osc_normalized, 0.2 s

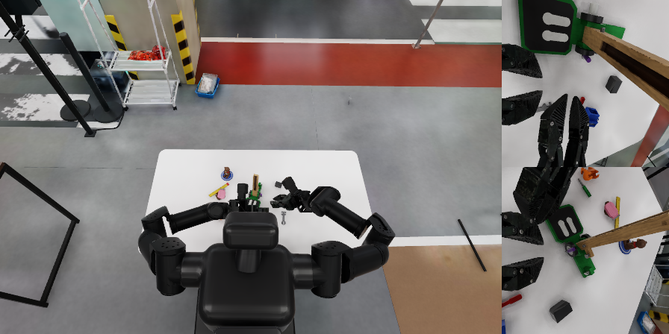R 453 -121 61, 36 56 -75, 75 -65 -13, 21. L 408 -81 46, 34 -61 -72, -25 -79 55, 21. Camera -189 -4 1384, 54 0 -84, 1 -100 1

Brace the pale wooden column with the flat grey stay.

[-0.066, -0.036, 0.011, -0.077, 0.135, -0.163, 0.52, -0.003, -0.002, 0.000, 0.000, 0.000, 0.000, 0.53]
